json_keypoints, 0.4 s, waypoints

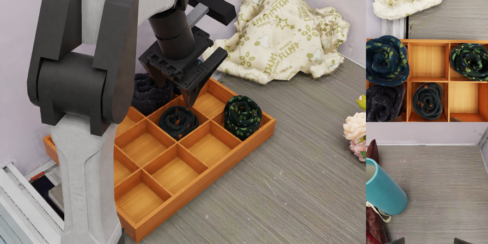R 328 -302 216, 72 0 -70, 0 -100 0, 74. L 315 484 108, 35 1 -94, 2 -100 0, 74. Camera -121 2 701, 48 51 -72, 73 -68 1
{"right": {"points": [242.4, -301.8, 299.4, 328.6, -255.2, 215.8, 328.3, -349.2, 215.8]}, "left": {"points": [273.7, 482.9, 220.1, 316.4, 437.3, 107.5, 314.1, 530.7, 107.6]}}

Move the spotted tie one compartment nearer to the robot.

{"right": {"points": [242.4, -301.8, 299.4, 328.6, -255.2, 215.7, 328.3, -349.2, 215.7]}, "left": {"points": [273.1, 482.5, 216.8, 314.0, 435.7, 104.0, 312.4, 529.1, 103.4]}}
